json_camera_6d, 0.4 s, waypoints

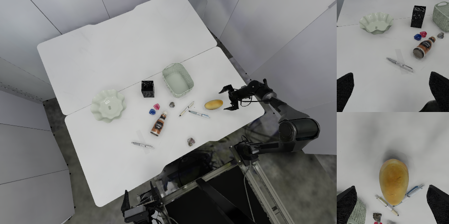R 338 -70 875, -36 20 91, 25 96 -12, 94. L -123 327 609, -29 -65 70, 95 -29 12, 98. Camera 924, 2 -24 -97
{"right": {"position": [0.338, -0.070, 0.875], "rotation": [0.900, -0.182, 0.396, 0.246, 0.962, -0.116], "gripper": 0.094}, "left": {"position": [-0.123, 0.327, 0.609], "rotation": [-0.122, -0.700, -0.703, 0.950, -0.287, 0.121], "gripper": 0.098}}

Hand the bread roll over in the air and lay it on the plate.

{"right": {"position": [0.302, -0.051, 0.941], "rotation": [0.876, -0.258, 0.409, 0.325, 0.940, -0.105], "gripper": 0.094}, "left": {"position": [-0.123, 0.327, 0.609], "rotation": [-0.122, -0.700, -0.704, 0.950, -0.287, 0.121], "gripper": 0.098}}
